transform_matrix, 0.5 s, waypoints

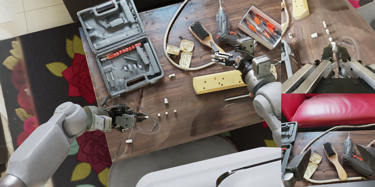R 419 -216 194, 80 11 -59, 14 -99 0, 88. L 235 79 65, -8 -75 -65, -93 30 -23, 8. Camera 150 118 1274, 14 -3 -99, -22 -98 0
right matrix: 0.583 0.142 0.800 0.419 0.085 -0.990 0.114 -0.216 0.808 0.002 -0.589 0.194; gripper: 0.088
left matrix: -0.367 -0.927 -0.079 0.235 -0.587 0.297 -0.753 0.079 0.721 -0.230 -0.653 0.065; gripper: 0.008

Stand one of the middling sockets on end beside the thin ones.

left matrix: -0.089 -0.996 -0.023 0.232 -0.483 0.063 -0.873 0.068 0.871 -0.066 -0.486 0.035; gripper: 0.000
